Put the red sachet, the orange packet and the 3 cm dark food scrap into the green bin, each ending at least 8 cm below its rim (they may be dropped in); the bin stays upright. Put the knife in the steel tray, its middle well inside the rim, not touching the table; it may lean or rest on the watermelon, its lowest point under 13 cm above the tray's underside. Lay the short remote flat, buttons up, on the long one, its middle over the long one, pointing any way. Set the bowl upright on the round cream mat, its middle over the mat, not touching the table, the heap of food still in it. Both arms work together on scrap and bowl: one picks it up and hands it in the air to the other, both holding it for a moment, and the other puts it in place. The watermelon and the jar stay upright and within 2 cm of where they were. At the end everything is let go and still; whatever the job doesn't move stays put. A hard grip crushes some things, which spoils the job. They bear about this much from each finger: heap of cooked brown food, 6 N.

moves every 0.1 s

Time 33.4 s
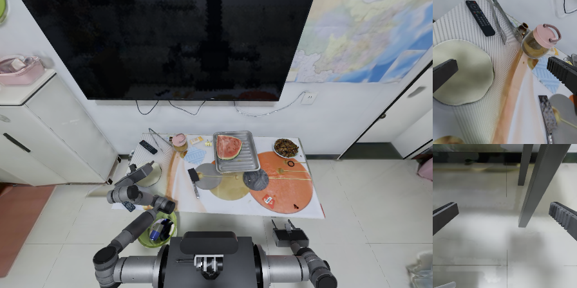C551 R594781328502563578600499499092e603738197 L400709383501560580587460529093e421725337

L498500501e498501500
L496500505501501502500e495504500
L490501509502501505500e489509499
L483502512502501507500e482512499
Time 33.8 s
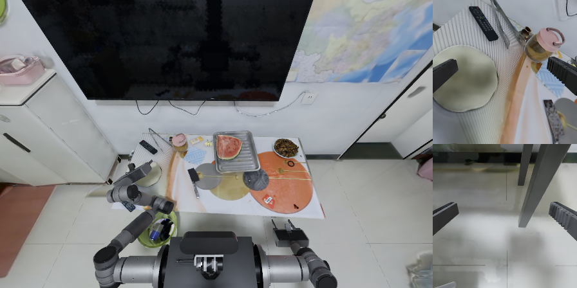C551 R594781328502563578600499499092e603738197 L396710385499558581588463529093e417728337

L478503515502501509500e475516498
L474504517503502511500e470520496
L471505519503503513500e465522493
L469507520502504514500e459523490
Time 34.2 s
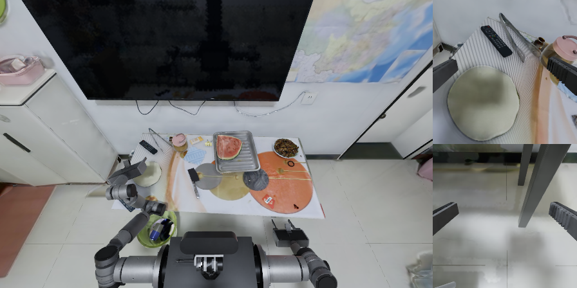C551 R594781328502563578600499499092e603738197 L385711393491554584594477525093e404736334

L470508520502505514500e455523486
L470509519503507515500e451524481
L472510518502508515500e448522476
L475512516501509515500e445518471
